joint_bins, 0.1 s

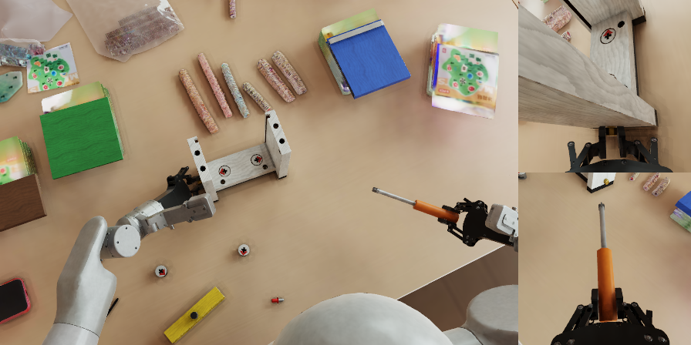R joints 29 107 -104 -107 35 -46 1, 205 -364 113, 61 56 -56, 76 -62 20, 20. L joints -24 43 52 -84 2 -4 -31, 456 101 34, 42 -67 -61, -87 -8 -49, 14. Camera 130 64 1126, 27 -9 -96, -32 -95 0

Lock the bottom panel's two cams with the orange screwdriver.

133 131 133 121 105 132 124 0 128 128 128 128 128 128 128 32
